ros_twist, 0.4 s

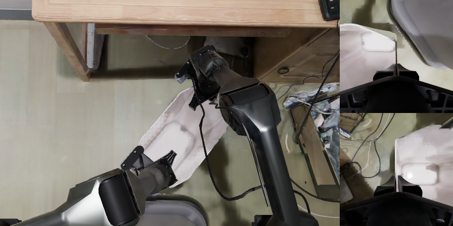R 360 -223 -248, -28 -26 -93, -76 64 5, 4. L 125 -42 -227, -4 4 -100, -76 64 5, 3. Camera 151 0 850, 15 -8 -99, 0 -100 8

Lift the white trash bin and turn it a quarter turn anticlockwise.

right_twist: {linear: {x: -0.001, y: -0.001, z: 0.000}, angular: {x: 0.00, y: 0.01, z: -0.01}}
right_gripper: {position: 0.001}
left_twist: {linear: {x: 0.000, y: 0.001, z: 0.000}, angular: {x: 0.00, y: -0.01, z: 0.01}}
left_gripper: {position: 0.000}
